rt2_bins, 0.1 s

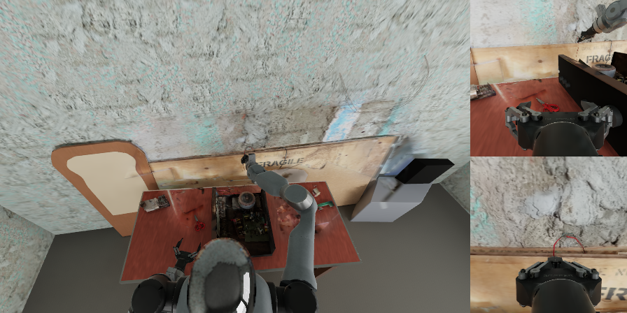R 859 -61 197, 87 19 -46, 22 -98 0, 1. L 289 214 124, 94 -15 -31, -16 -99 1, 102. Camera -71 -22 1244, 66 2 -75, 5 -100 1

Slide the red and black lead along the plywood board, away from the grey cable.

0 126 137 128 129 129 130 255 128 128 128 128 128 128 0
